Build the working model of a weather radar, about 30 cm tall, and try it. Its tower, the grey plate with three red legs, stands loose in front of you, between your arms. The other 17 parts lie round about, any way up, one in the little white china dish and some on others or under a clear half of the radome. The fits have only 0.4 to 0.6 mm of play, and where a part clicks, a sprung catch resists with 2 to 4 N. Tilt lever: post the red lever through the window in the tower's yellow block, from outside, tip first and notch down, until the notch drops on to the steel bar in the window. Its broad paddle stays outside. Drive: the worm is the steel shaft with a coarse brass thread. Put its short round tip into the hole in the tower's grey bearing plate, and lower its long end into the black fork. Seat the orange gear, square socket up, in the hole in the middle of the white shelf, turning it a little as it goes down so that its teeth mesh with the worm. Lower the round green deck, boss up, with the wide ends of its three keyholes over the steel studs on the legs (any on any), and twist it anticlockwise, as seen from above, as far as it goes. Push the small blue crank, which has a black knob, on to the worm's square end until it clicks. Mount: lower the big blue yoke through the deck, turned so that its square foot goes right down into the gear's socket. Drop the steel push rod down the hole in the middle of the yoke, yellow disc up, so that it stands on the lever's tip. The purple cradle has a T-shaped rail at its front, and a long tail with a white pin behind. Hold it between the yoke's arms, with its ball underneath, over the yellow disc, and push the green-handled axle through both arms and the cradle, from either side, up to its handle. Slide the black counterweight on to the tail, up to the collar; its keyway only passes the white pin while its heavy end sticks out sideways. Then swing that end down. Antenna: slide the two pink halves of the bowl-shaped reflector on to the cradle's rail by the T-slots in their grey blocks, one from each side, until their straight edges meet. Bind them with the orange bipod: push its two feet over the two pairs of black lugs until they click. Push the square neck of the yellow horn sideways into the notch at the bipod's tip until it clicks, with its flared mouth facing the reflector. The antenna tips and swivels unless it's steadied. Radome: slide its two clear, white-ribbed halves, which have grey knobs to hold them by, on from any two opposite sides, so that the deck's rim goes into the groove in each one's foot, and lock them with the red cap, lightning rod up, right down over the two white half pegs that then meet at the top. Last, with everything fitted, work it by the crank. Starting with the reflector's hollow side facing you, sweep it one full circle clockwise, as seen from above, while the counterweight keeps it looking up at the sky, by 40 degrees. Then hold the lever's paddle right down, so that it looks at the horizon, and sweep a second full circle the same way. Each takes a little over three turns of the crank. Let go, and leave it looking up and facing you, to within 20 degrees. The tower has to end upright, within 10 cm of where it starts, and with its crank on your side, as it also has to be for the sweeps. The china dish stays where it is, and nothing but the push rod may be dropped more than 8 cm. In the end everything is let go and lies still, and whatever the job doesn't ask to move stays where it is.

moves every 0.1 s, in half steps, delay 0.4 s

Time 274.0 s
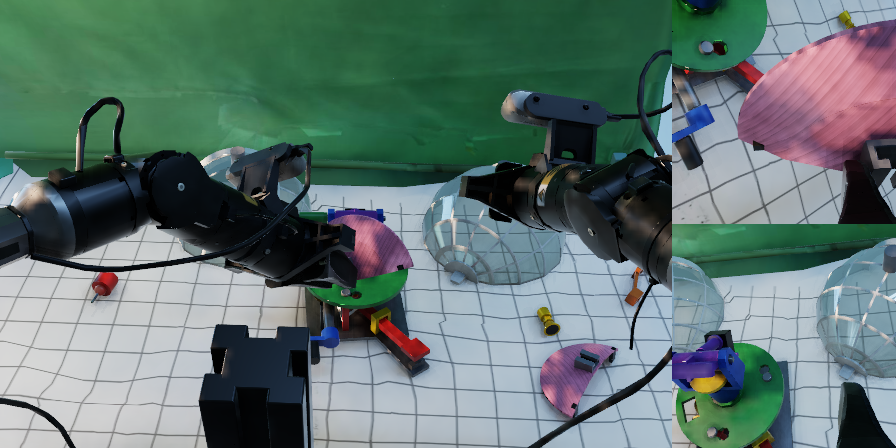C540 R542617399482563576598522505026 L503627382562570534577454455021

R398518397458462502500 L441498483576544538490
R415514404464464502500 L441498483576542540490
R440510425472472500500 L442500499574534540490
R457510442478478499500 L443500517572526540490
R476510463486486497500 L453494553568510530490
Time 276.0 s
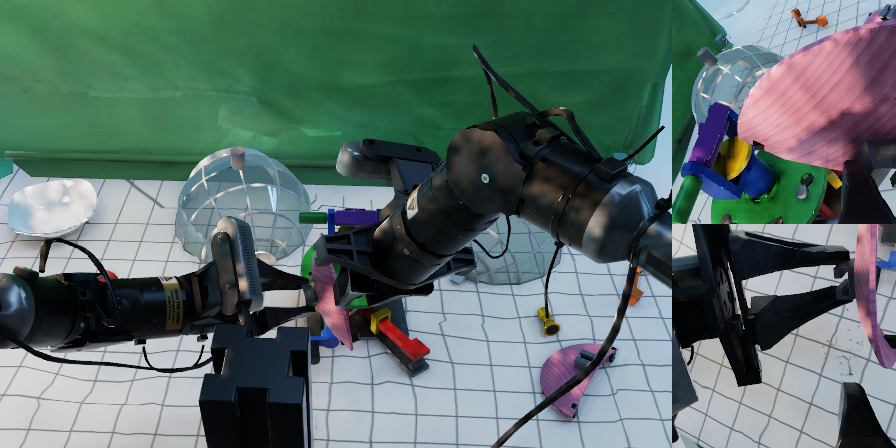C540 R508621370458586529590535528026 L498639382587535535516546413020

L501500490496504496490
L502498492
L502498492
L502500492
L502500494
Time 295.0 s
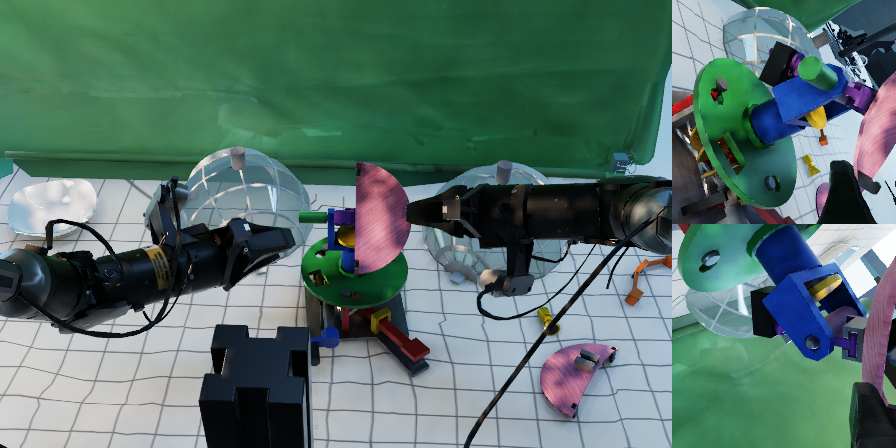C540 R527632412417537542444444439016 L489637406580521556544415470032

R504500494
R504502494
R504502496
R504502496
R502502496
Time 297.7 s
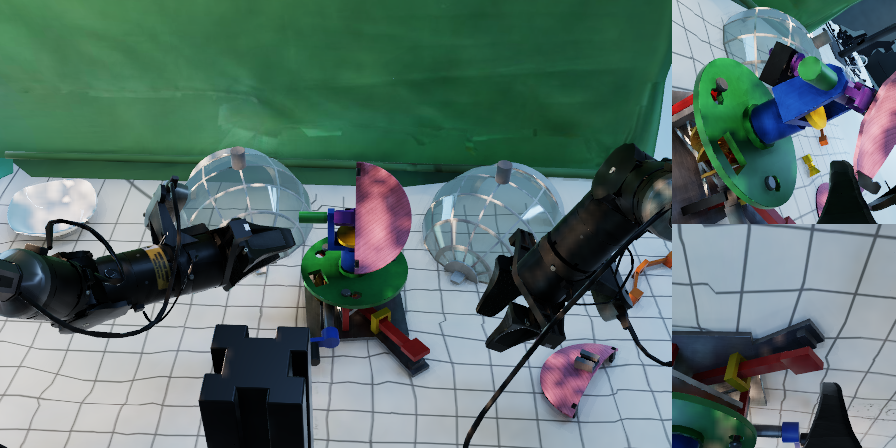C540 R550655387461592503514509401043 L489637406580521556544415470032

R581482522515430445500
R574476526511438449500
R553476525510452461500
R537478522506464472500
R517484519505478484500
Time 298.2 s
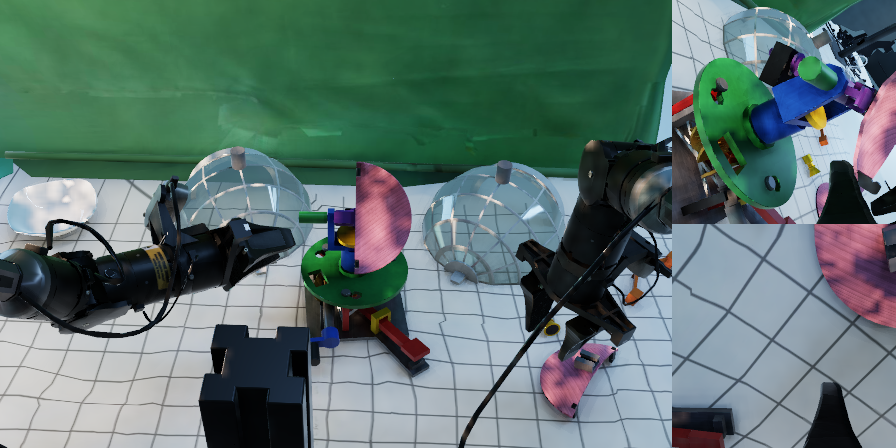C540 R567656386499600503562503422043 L489637406580521556544415470032

R505488516506486492500
R499490514506492498500
R497492514506492500500
R495492514506492500500
R495492514504494500500
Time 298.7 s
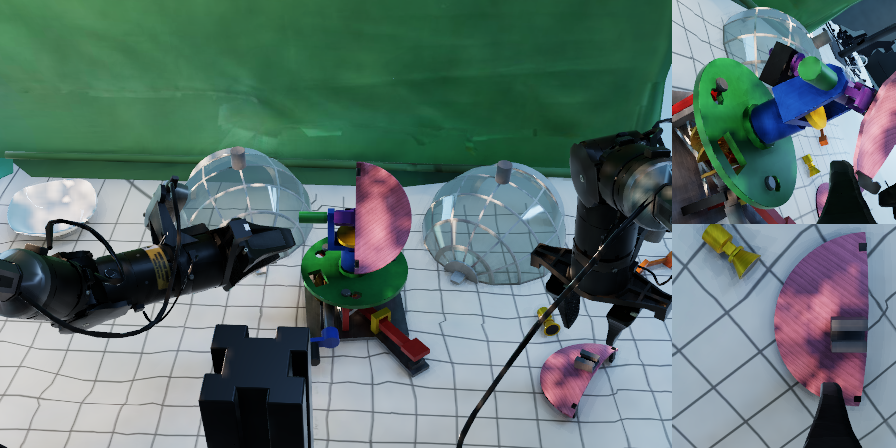C540 R575653388516599506576491436043 L489637406580521556544415470032

R495494512504496500500
R497496510
R498500506
hold
hold
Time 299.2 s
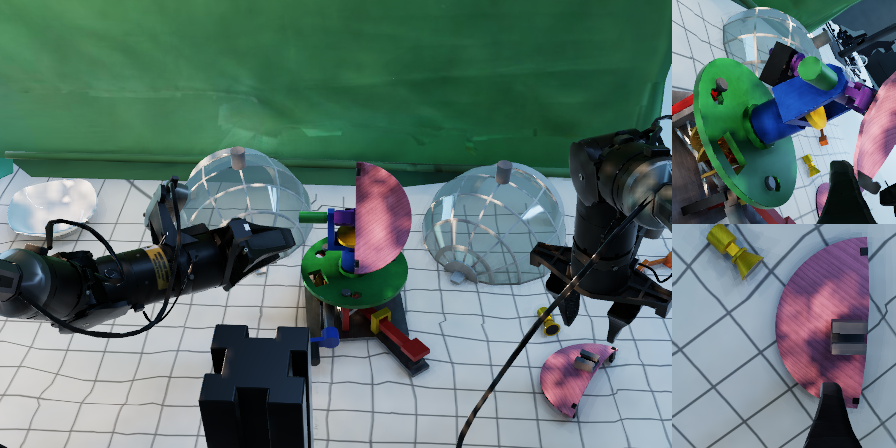C540 R575652389516599507577492437043 L489637406580521556544415470032

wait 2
R502508502
R506516502
R508530504
R508544504
R512560501
R514568499
R516566499
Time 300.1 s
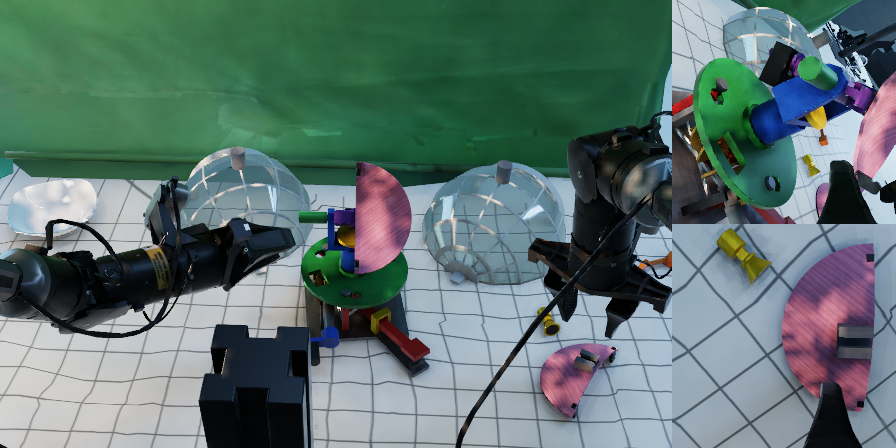C540 R574653390516598509578493438043 L489637406580521556544415470032

R514560499
R512548499
R510540497
R510532495
R510526493
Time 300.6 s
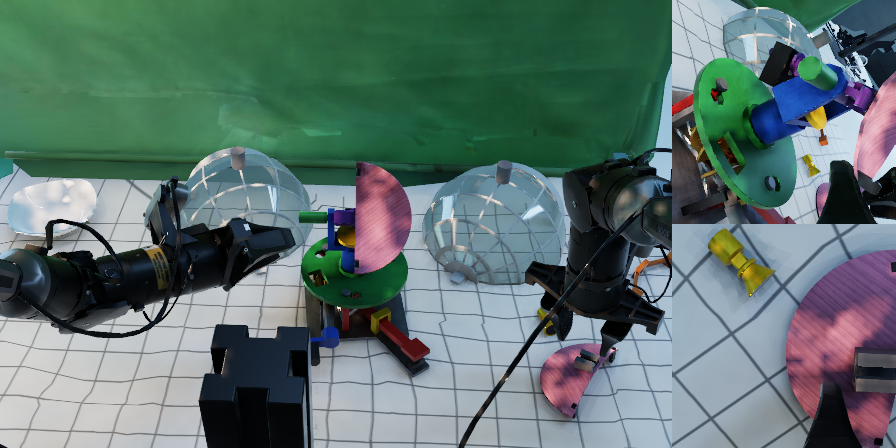C540 R576663391516598508579493439043 L489637406580521556544415470032

R508518494
R508514494
R506512492
R506510492
R506510492
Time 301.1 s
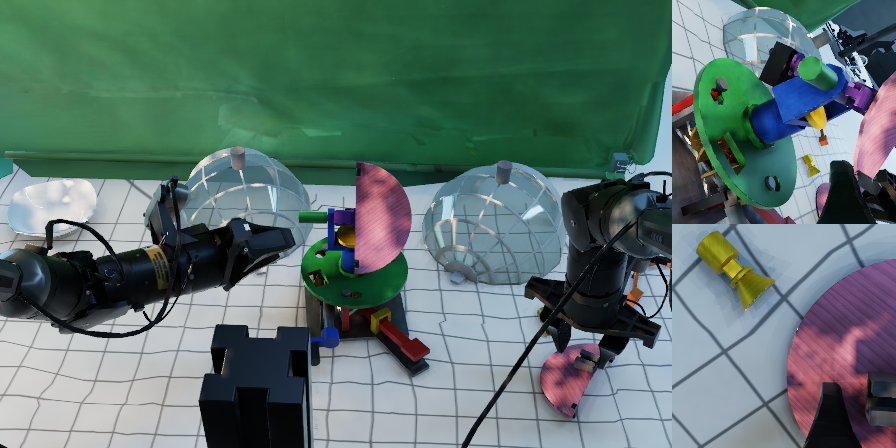C540 R577668392516598509579493440043 L489637406580521556544415470032

R506510492
R506508494
R504506496
R502504498
hold
hold
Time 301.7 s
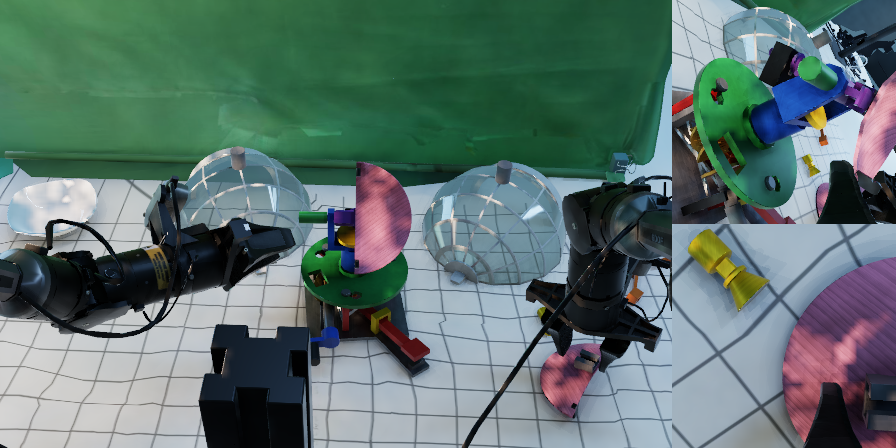C540 R577669391516598508579492439043 L489637406580521556544415470032

R500500500500500500472
R500500500500500500472
R500500500500500500484
R500500500498498500493
R500500500500498500494
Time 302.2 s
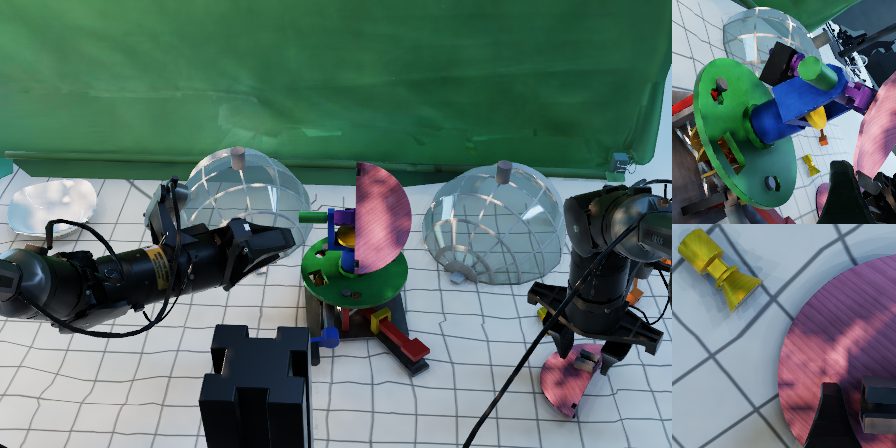C540 R577670391516598508579492439030 L489637406580521556544415470032

R500500500500500500494
R500500500500500500504
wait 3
R500492500 L504472462508506500500
R500484500 L506442426514512501500
R492466498500498502500 L504428394520516503494
R484448499500494504500 L503428380520516505494
R458428492505484514500 L497442374520516505493
R433416486507476524500 L491452374518514507500
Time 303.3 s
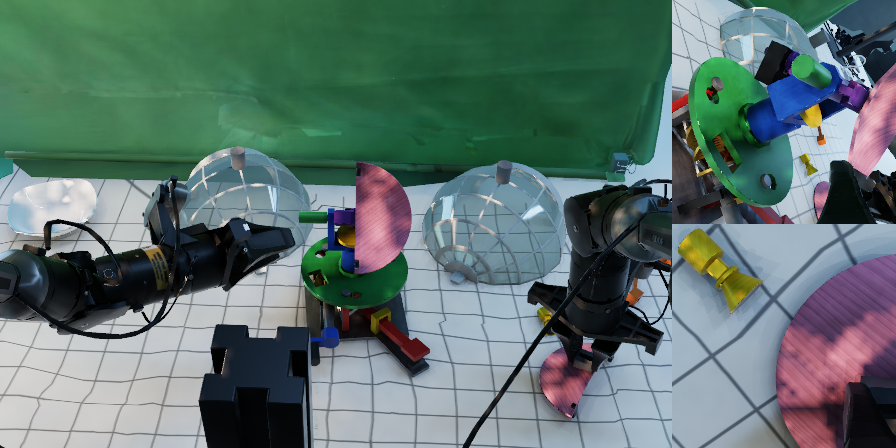C540 R577670391516598508578492439022 L489633402581519555543416466032

R398414473512462535500 L485464371520514507500
R374414465514450543500 L481472369520514507500
R361414455521442547500 L485488413514508505500
R359416448523440549500 L492500456506504504500
R357414452527438549500 L495508486
